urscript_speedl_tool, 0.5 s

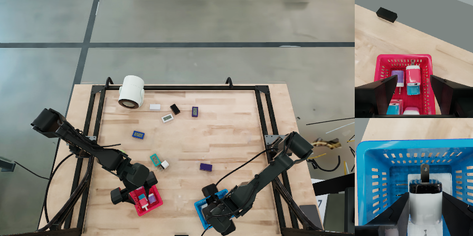R 145 978 23, -32 94 -13, -39 0 92, 28. L -149 938 67, 28 78 -56, -89 0 -45, 53. Camera 1027, 0 91 43, 100 0 0

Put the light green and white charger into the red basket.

speedl(in_tool([0.009, 0.001, -0.028, 0.00, 0.00, 0.00]), a=5) # right
rq_move(116) # right
speedl(in_tool([0.000, 0.000, 0.000, 0.00, 0.00, 0.00]), a=5) # left
rq_move(83) # left
